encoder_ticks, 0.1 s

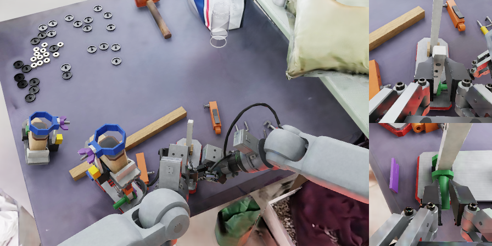R joints -27 36 -32 82 41 -15 -31, 522 -165 44, 37 62 -69, 83 -55 -5, 13. L joints 3 -72 62 -95 -86 18 -47, 539 -146 137, 64 -45 -63, -55 -83 4, 15. Camera 107 52 1030, 50 -23 -84, -42 -91 0
1745,2456,1685,2979,2518,1879,1693,13,2077,1234,2752,967,1074,2250,1517,15

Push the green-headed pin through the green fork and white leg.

1760,2465,1688,2939,2548,1865,1638,0,2081,1228,2753,967,1075,2246,1517,0
